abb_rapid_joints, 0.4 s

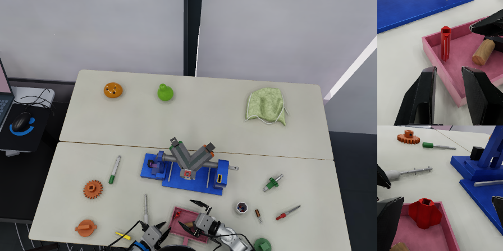R joints -14 -44 43 -14 22 -9 17, 229 -2 71, 46 87 -17, 88 -44 16, 81. L joints 23 52 -27 -40 -21 4 3, 179 67 47, 71 -59 -38, -64 -77 -1, 23. Camera 39 -18 1109, 47 3 -88, 6 -100 0
T_ROB_R: MoveAbsJ [-14.4,-43.5,43.4,-13.8,21.7,-9.4,16.8], vmax, fine, tool0;
T_ROB_R: g_MoveTo 81.0;
T_ROB_L: MoveAbsJ [22.9,51.6,-27.2,-39.6,-21.0,3.8,3.2], vmax, fine, tool0;
T_ROB_L: g_MoveTo 22.7;

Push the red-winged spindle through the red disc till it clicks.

T_ROB_R: g_MoveTo 81.8;
T_ROB_L: MoveAbsJ [12.6,44.1,-32.1,-36.2,-20.7,12.1,5.9], vmax, fine, tool0;
T_ROB_L: g_MoveTo 23.0;
